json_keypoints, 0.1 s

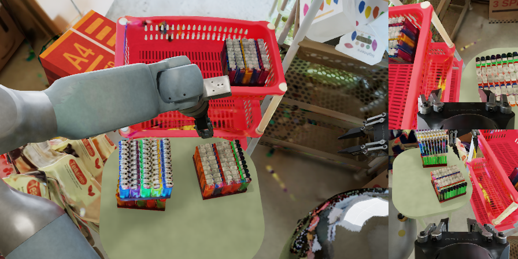R 382 -262 755, 18 56 -81, 97 -25 4, 34. L 506 20 653, 26 -35 -90, -96 -10 -24, 70. Camera 3 184 1500, 49 -13 -86, -6 -99 11
{"right": {"points": [360.0, -329.6, 852.0, 355.7, -255.3, 754.0, 408.1, -268.9, 756.4]}, "left": {"points": [474.5, 62.0, 760.6, 462.5, 15.6, 641.7, 549.5, 24.7, 663.6]}}

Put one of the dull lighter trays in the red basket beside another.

{"right": {"points": [371.7, -298.8, 830.8, 364.9, -228.2, 731.1, 411.4, -236.4, 733.4]}, "left": {"points": [452.5, 65.8, 756.6, 441.1, 21.0, 637.1, 527.6, 30.8, 658.9]}}
